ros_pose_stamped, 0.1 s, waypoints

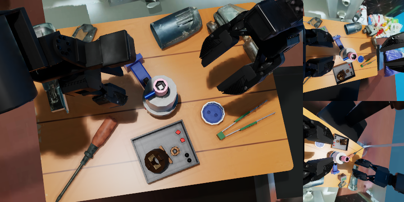R 402 -74 239, -39 58 -72, 82 58 1, 43. L 389 103 183, 8 -43 -90, -98 -20 0, 29. Camera 192 28 1016, 19 1 -98, 7 -100 0
right_pose: {position: {x: 0.4020, y: -0.0736, z: 0.2395}, orientation: {x: -0.425, y: -0.823, z: -0.178, w: 0.332}}
right_gripper: {position: 0.0426}
left_pose: {position: {x: 0.3886, y: 0.1031, z: 0.1826}, orientation: {x: 0.754, y: -0.617, z: 0.175, w: 0.145}}
left_gripper: {position: 0.0287}

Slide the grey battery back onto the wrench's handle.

right_pose: {position: {x: 0.4018, y: -0.0732, z: 0.2393}, orientation: {x: -0.423, y: -0.825, z: -0.175, w: 0.332}}
right_gripper: {position: 0.0444}
left_pose: {position: {x: 0.4170, y: 0.1237, z: 0.1650}, orientation: {x: 0.706, y: -0.678, z: 0.150, w: 0.136}}
left_gripper: {position: 0.0465}
